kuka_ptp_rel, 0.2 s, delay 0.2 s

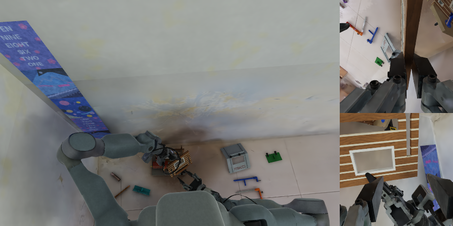R joints -59 22 -52 128 -147 -15 -31, 251 -37 316, 67 64 -37, -64 75 14, 55. L joints -38 -60 110 -103 66 -19 -12, 346 -35 300, -14 -61 -78, 73 47 -49, 8. Camera 64 36 1572, 41 -3 -91, -8 -100 -1

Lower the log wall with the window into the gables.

R: GRIP(56.0)
L: PTP_REL {A1 -0.38, A2 -1.20, A3 1.32, A4 -0.46, A5 6.32, A6 1.96, A7 -0.07}
L: GRIP(0.0)
